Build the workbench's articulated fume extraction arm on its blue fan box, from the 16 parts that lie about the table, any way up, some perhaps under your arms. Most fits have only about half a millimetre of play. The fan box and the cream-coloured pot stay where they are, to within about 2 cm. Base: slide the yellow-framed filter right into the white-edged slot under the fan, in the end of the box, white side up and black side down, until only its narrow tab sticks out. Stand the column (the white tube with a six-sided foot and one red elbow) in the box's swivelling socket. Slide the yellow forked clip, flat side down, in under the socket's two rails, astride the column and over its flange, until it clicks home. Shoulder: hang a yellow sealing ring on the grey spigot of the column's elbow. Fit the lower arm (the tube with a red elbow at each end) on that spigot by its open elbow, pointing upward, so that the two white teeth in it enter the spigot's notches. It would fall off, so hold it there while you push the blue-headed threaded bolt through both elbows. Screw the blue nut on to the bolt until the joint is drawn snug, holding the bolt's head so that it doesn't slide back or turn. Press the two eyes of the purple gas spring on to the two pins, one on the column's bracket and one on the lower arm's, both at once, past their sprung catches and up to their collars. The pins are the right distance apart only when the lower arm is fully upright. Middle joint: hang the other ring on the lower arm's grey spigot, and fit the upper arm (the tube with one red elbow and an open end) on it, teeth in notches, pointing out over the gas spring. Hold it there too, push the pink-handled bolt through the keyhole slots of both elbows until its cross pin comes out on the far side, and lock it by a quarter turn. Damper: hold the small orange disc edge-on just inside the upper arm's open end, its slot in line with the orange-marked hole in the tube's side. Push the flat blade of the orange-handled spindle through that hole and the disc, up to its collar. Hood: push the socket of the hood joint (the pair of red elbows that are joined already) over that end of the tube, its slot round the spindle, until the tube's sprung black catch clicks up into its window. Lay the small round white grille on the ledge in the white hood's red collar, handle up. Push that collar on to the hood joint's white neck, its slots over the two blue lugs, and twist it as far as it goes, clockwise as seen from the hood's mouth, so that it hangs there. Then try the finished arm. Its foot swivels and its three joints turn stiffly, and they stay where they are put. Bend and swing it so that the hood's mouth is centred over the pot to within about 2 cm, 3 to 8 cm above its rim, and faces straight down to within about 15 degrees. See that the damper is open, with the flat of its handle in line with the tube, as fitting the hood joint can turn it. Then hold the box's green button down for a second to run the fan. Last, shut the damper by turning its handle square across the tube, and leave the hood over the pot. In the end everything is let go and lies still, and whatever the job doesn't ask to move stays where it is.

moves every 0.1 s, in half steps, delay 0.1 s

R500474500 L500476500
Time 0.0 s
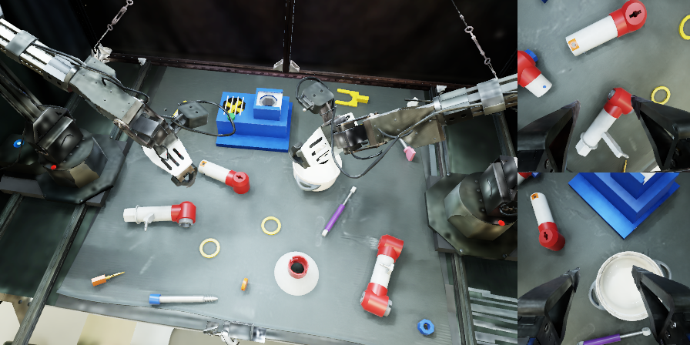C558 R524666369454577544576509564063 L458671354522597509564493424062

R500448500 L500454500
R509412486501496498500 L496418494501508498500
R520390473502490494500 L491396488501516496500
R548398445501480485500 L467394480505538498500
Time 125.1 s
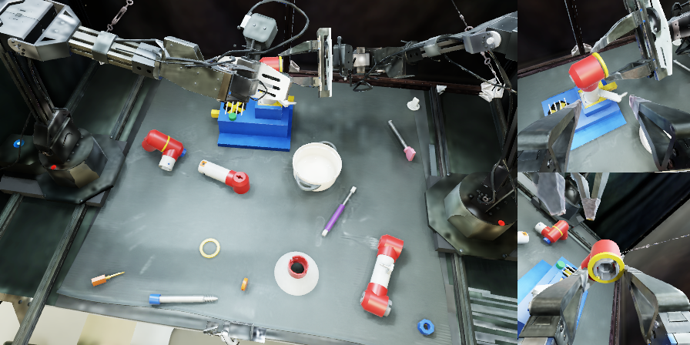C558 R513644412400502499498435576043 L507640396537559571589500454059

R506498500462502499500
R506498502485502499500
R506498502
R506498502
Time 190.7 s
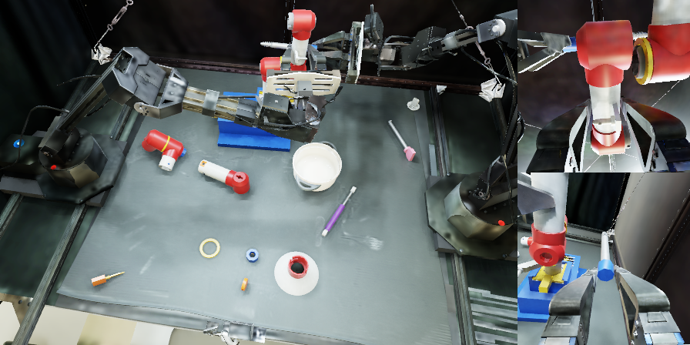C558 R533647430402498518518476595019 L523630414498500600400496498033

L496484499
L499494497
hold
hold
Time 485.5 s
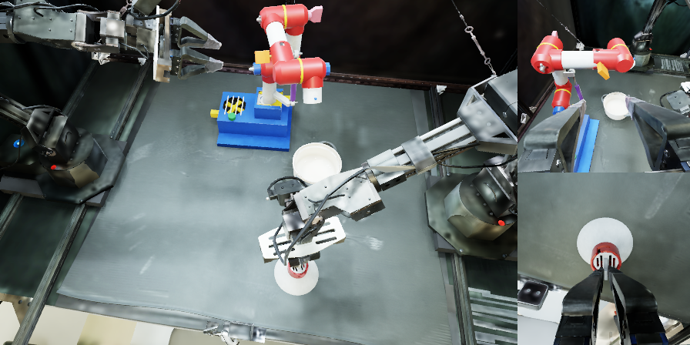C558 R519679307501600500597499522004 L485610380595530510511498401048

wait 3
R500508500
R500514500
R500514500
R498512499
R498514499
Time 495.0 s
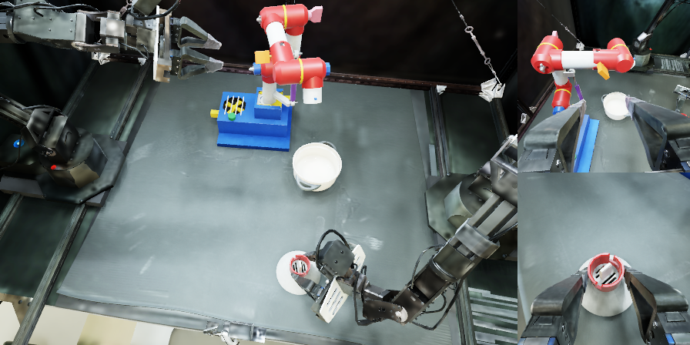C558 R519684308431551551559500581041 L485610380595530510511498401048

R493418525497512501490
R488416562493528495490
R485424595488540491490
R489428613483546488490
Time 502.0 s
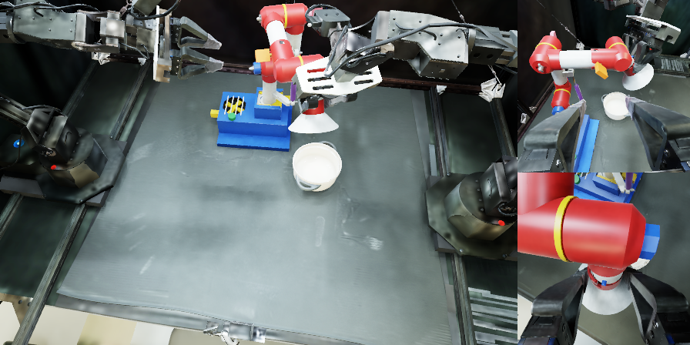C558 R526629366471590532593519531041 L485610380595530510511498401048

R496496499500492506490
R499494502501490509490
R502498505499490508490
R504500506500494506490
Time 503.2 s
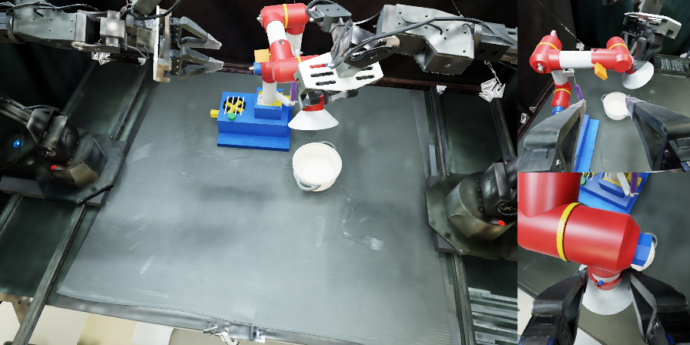C558 R526627366468589531591521534041 L485610380595530510511498401048

R500500500499502497490
R500498500497502497490
R499498502
R499498504
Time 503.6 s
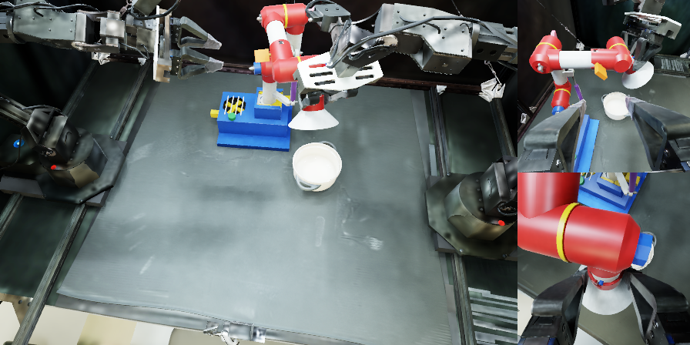C558 R526627366469590530592520533041 L485610380595530510511498401048

R499498504499504497490
R499498504500506494490
R499498504500508494490
R499498504501510492490
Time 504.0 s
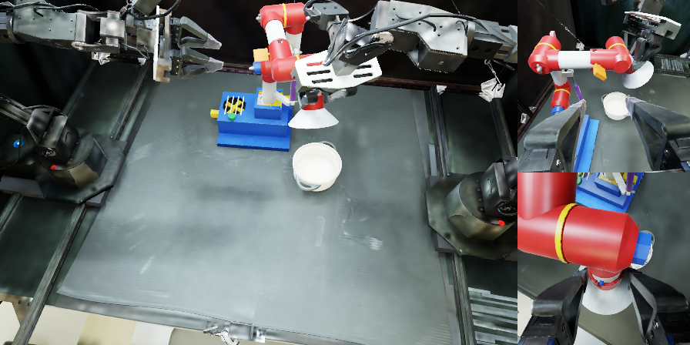C558 R525627367472591531593518531041 L485610380595530510511498401048

R499496504501506496490
R501496503
R499494502501498503490
R499492502500494506490
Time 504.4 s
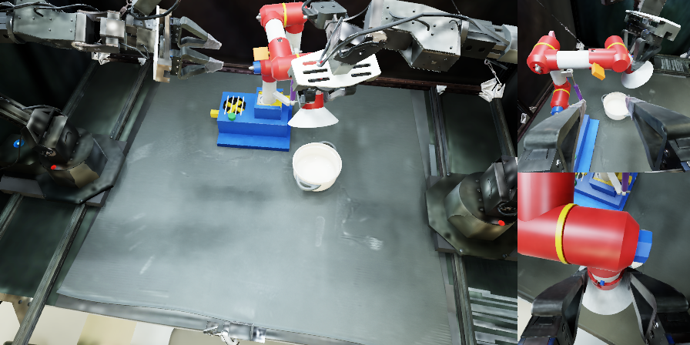C558 R525627367475592532595516528041 L485610380595530510511498401048

R499494502499492508490
R503494503499490508490
R506496506500494506490
R506496506
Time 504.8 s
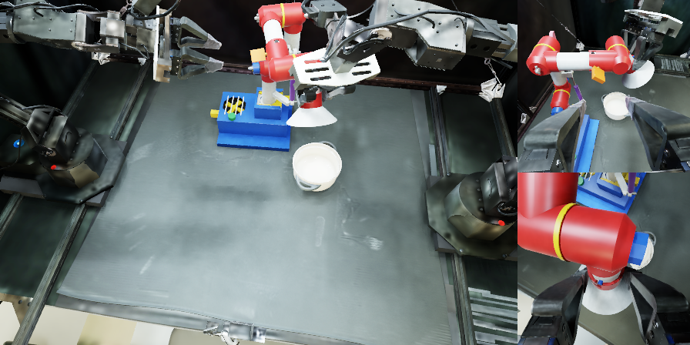C558 R525626367470591530593520532041 L485610380595530510511498401048

R504498506501502498490
R504498506499506496490
R502498507500510494490
R500496506503510492490
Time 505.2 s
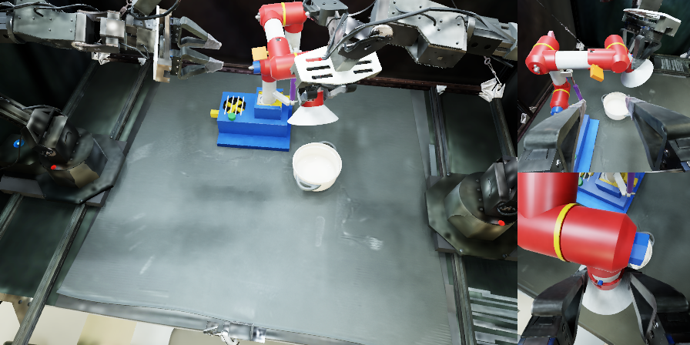C558 R525625368472591530593519531041 L485610380595530510511498401048

R501494504502506494490
R501494504
R501494504501498503490
R502496507500494506490
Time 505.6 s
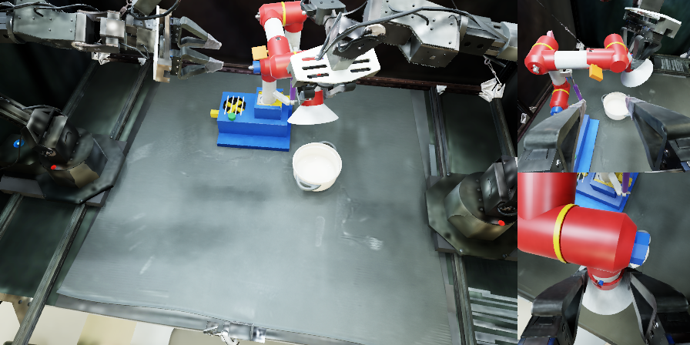C558 R525625368476592531595516529041 L485610380595530510511498401048

R500496506500496506490
R504496506
R505498504
R507498505
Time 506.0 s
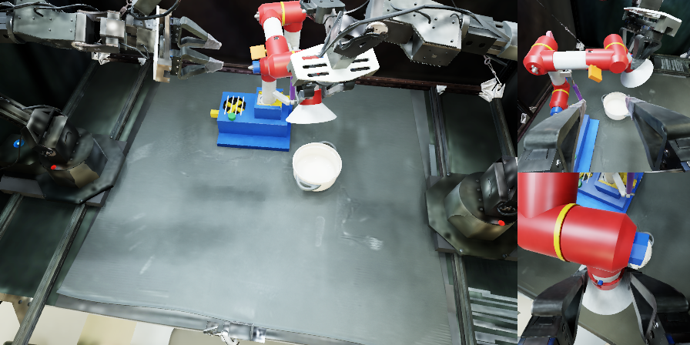C558 R524625368473591530594518530041 L485610380595530510511498401048

R507498505
R505496504
R503498503
hold
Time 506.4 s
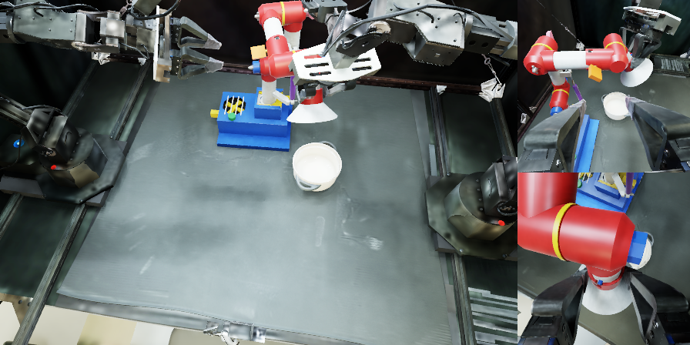C558 R525624368472591530593518530041 L485610380595530510511498401048

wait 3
R500494506498502493490
R498490510498504487490
R494490511498504487490
R494492511498504493490
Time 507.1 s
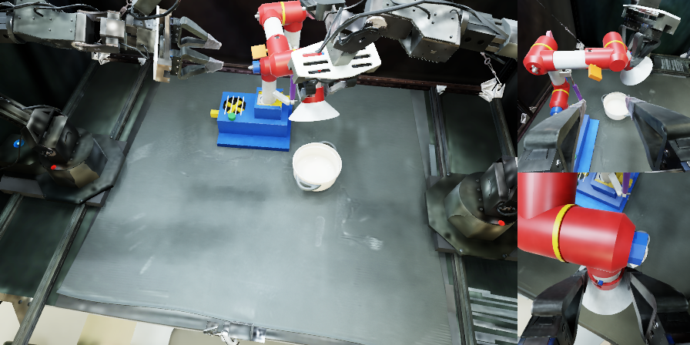C558 R525624368477593530594514530041 L485610380595530510511498401048

R495490513
R495492513
R497492514
R496492516
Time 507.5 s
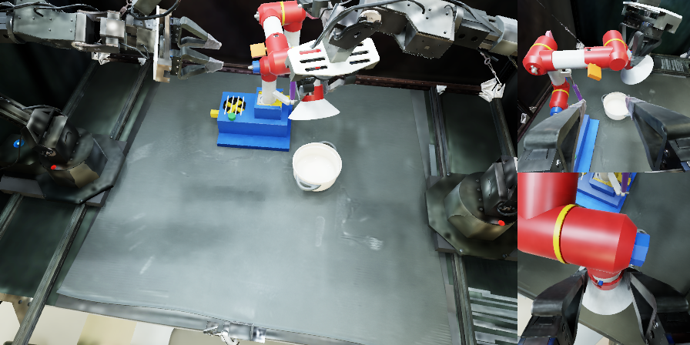C558 R525623368478593529595513530041 L485610380595530510511498401048

R497494514
R496496516
R497496514
R497496514
R497496514
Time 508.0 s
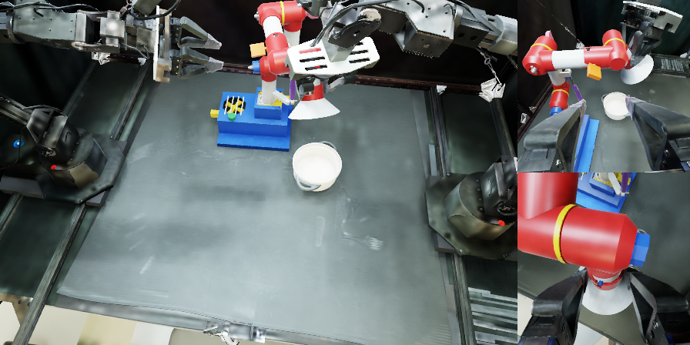C558 R525622368479593528595512530041 L485610380595530510511498401048

R497496514
R500498513
R500498511
R501498509
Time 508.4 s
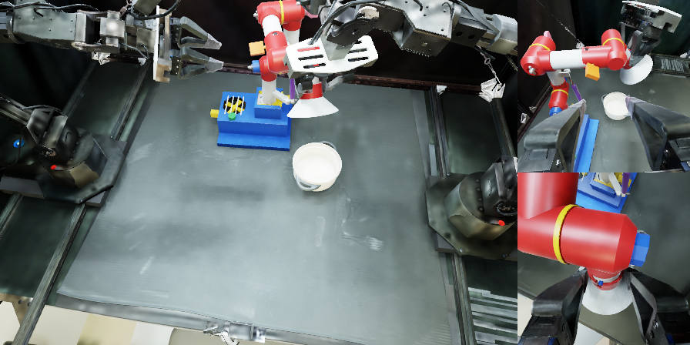C558 R525622369479593529595513529041 L485610380595530510511498401048

R500498506
R500498506
R500500506
R500498506
R501498504
R501500504
R501498504
R501500504
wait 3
R500498500501492503490
R500498500501484504490
R500498500501488504490
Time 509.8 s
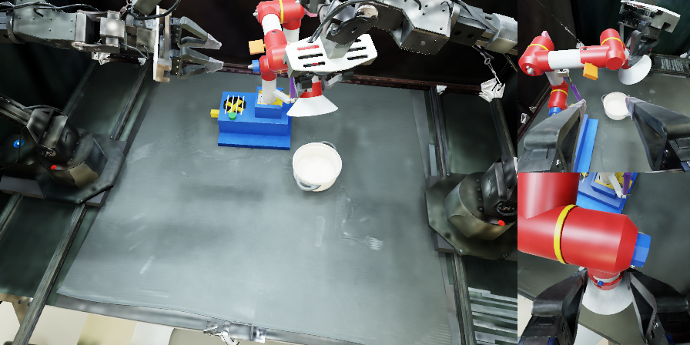C558 R524622370478593529594513532041 L485610380595530510511498401048

R503500499
R502502494499506496490
R502500494502514488490
R498500493504520484490
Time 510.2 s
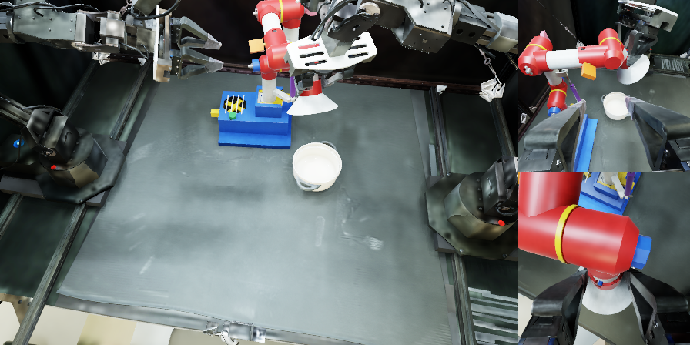C558 R524622371478593529594512532041 L485610380595530510511498401048

R496500492504520482490
R499500491502512488490
R500498494502506494490
R499496491501492504490
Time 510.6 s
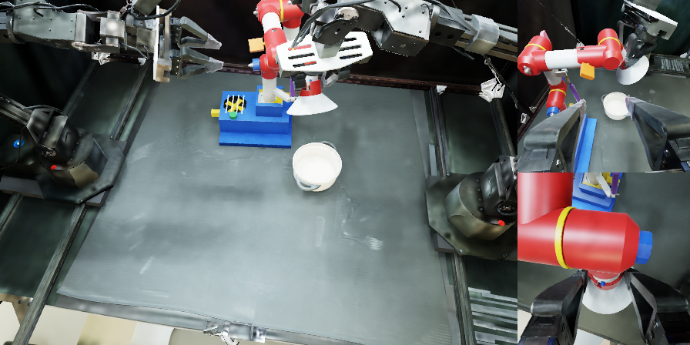C558 R525622371490594532598503522041 L485610380595530510511498401048

R497496490498482512490
R500496489498484512490
R502496490497492508490
R503498491
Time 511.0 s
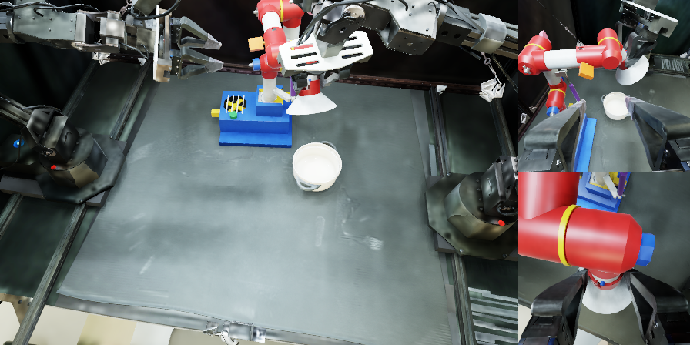C558 R524622371484594531596507527041 L485610380595530510511498401048

R502498490
R503498491
R503498491
R503498491
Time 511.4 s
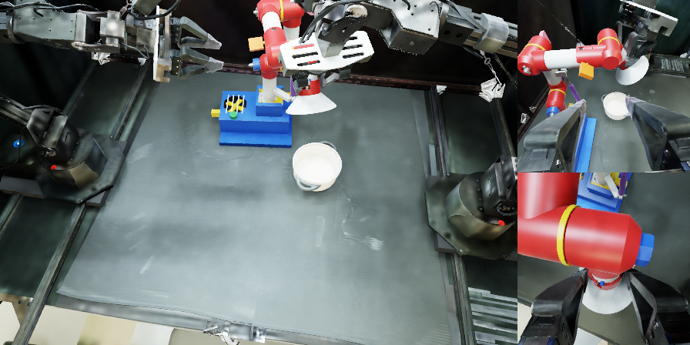C558 R524622371483594531596508528041 L485610380595530510511498401048

R502498490
R500500489
R499498491
R499498491
R497500490
R498500493
R498498493
R499500496
R499500496
R499500496
R498502495
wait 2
R501498498498490506490
R503498499496482511490
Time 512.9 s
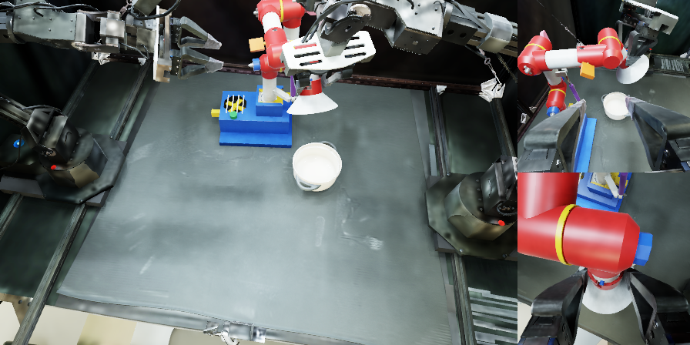C558 R524622371482594531595509529041 L485610380595530510511498401048

R502500505497486509490
R501504509499496504490
R498506510500508494490
R497508509502516488490
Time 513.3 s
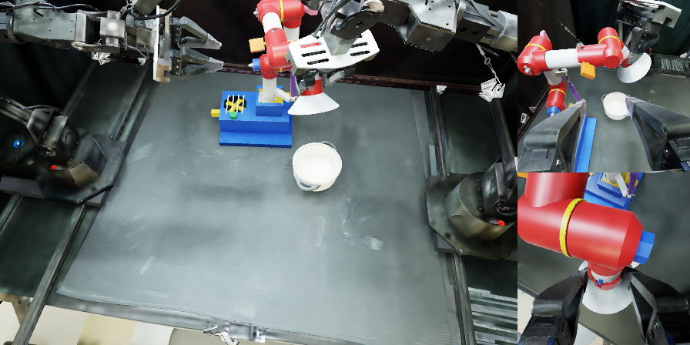C558 R525621370476593528593513535041 L485610380595530510511498401048

R493506508504522482490
R493506508505524481490
R495502509505518487490
R497500509503510492490
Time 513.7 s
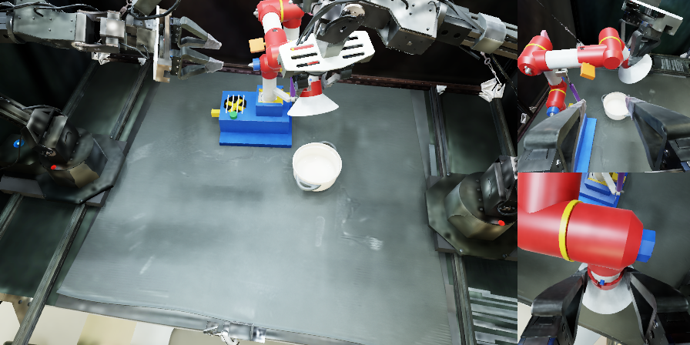C558 R524621370488594531597504526041 L485610380595530510511498401048

R498500512501498504490
R500502513500488513490
R500502511500490511490
R502502511
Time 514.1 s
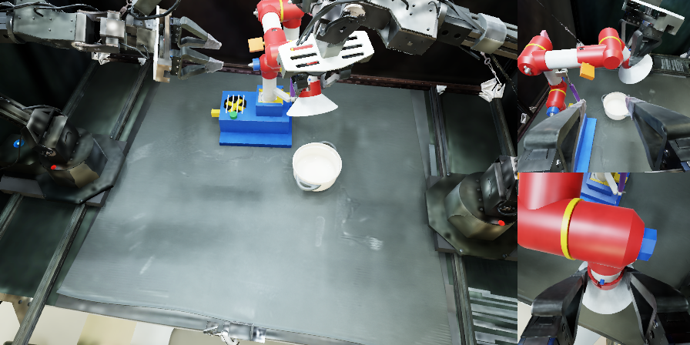C558 R524621370484594530596507528041 L485610380595530510511498401048

R502504511
R500504511
R502504511
R502504511
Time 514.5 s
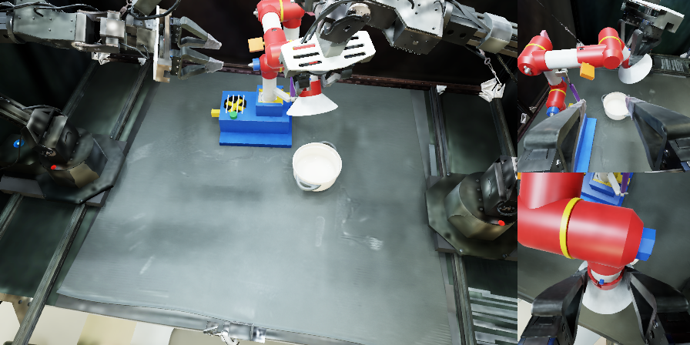C558 R524621370483594530595508530041 L485610380595530510511498401048

R502502511
R501502509
R501502509
R500502506
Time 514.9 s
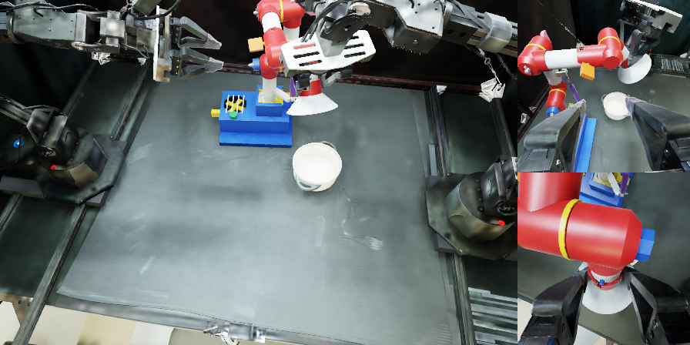C558 R524621370483594530595508529041 L485610380595530510511498401048

R501502504
R501500504
hold
R500500500494492504490
R503498499488486510490
R503498499488490509490
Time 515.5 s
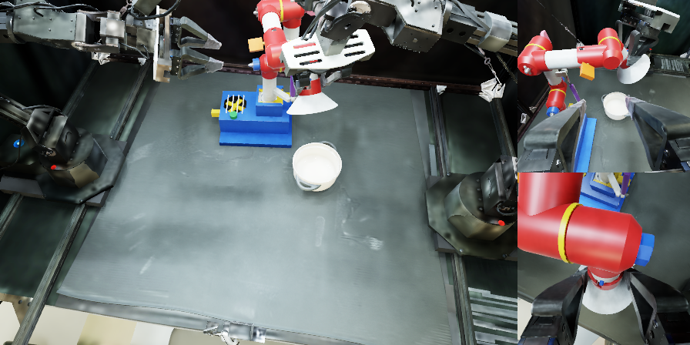C558 R524621371481594528594510532041 L485610380595530510511498401048

R501500498494496506490
R498502499499508496490
R498502499500516487490
R494502500502520484490
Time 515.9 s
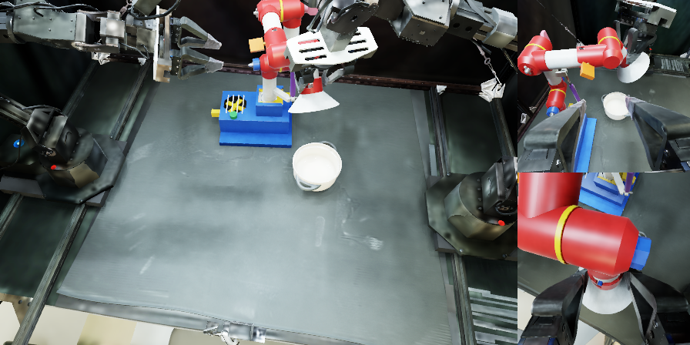C558 R525621371481595526594511531041 L485610380595530510511498401048

R494500500504522482490
R496498501503516486490
R498496499503510492490
R497496501501496504490
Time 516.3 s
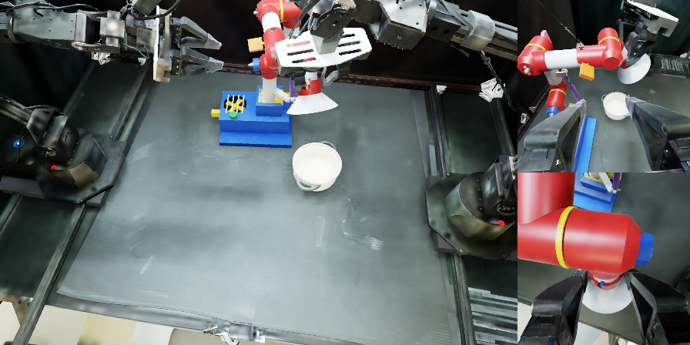C558 R524621371491596528597503523041 L485610380595530510511498401048

R497496501497486514490
R499496502498488512490
R504496501497496508490
hold
